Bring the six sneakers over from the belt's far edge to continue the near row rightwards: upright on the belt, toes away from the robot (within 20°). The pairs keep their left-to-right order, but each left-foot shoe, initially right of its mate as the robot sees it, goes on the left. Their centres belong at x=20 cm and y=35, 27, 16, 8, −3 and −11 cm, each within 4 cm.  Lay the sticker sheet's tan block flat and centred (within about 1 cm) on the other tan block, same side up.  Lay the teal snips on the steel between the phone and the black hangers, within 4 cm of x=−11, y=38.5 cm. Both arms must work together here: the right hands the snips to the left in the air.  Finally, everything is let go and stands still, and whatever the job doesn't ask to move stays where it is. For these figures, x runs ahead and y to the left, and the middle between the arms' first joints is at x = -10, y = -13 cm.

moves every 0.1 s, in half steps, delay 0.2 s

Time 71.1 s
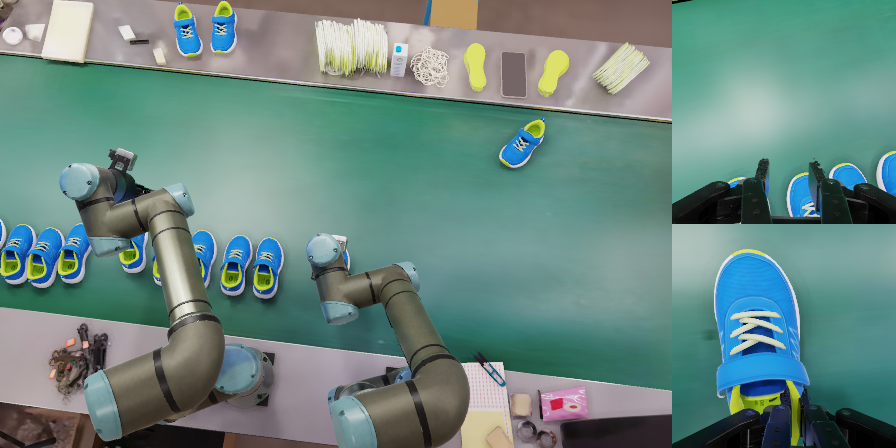C571 R504920347513599497597487479007 L381875400513594531592500462035

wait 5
R500514500
R500526500
R500528500
R500520500
R500514500
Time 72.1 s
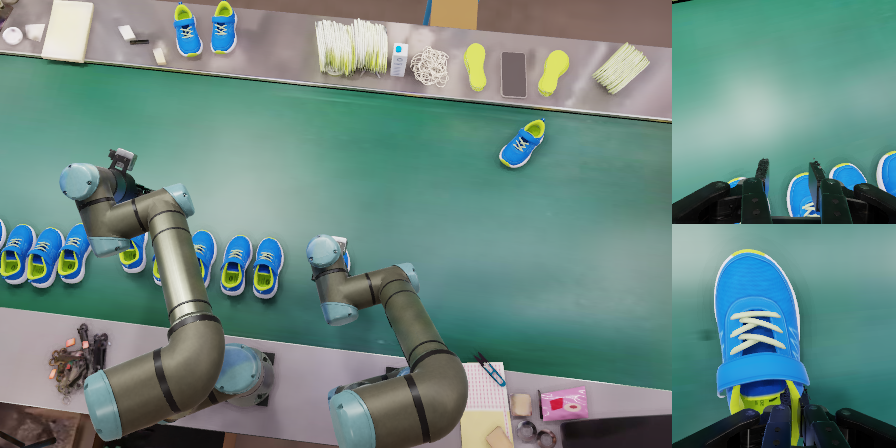C571 R504924347513599497597486479007 L381875400513594531592500462035

R500512500
R500510500
R500506500498500501517
R500502500498500501517
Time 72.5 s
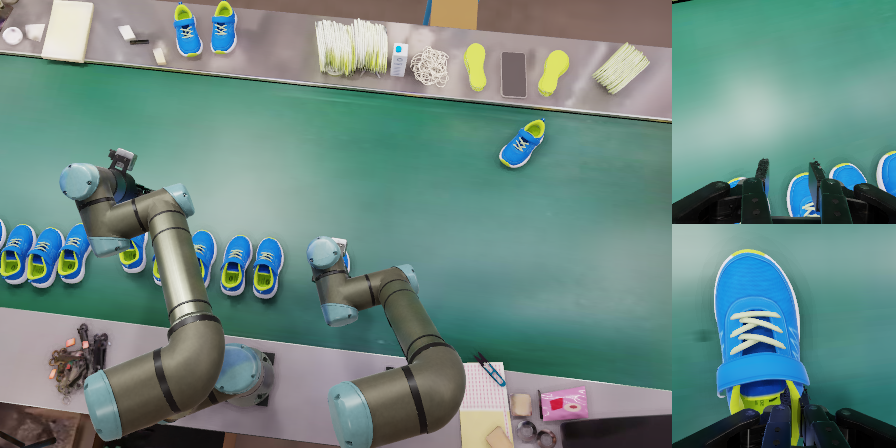C571 R504926347513599497597486479007 L381875400513594531592500462035

R498498501498500501517
R498498501500500500506
R497486502
R496476501
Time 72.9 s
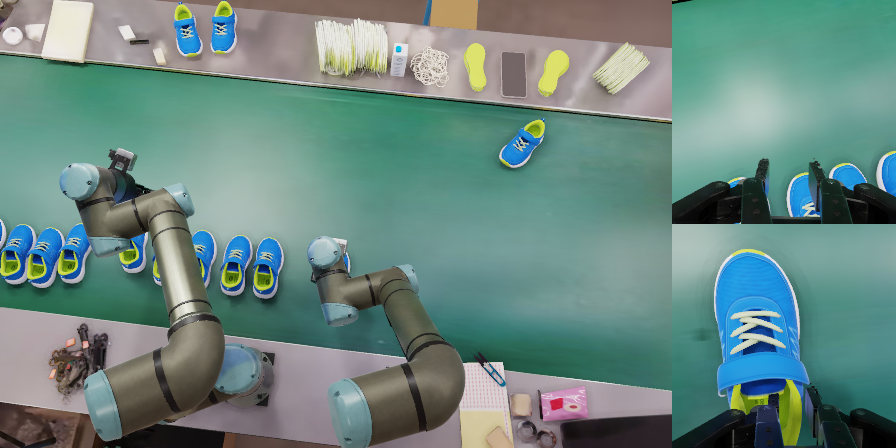C571 R504926347513599496597486479024 L381875400513594531592500462035

R495466504
R494466502
R495468504
R496468501
